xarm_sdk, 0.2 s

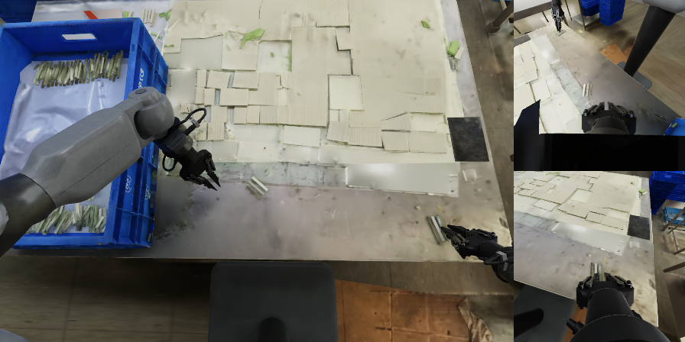R 387 -466 15, 47 14 -87, 29 -96 1, 19. L 486 155 66, -33 -37 -87, -75 66 0, 13. Camera 300 2 848, 28 5 -96, 2 -100 -5
right.set_servo_cartesian([387.0, -466.3, 15.3, 179.6, -29.6, 17.1])
right.set_gripper_position(180)
left.set_servo_cartesian([486.5, 154.8, 66.4, 179.7, -29.9, -131.2])
left.set_gripper_position(125)

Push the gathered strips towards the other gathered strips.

right.set_servo_cartesian([386.2, -458.9, 20.5, 180.1, -29.7, 16.9])
right.set_gripper_position(554)
left.set_servo_cartesian([486.6, 154.9, 66.4, 179.8, -29.9, -131.3])
left.set_gripper_position(124)
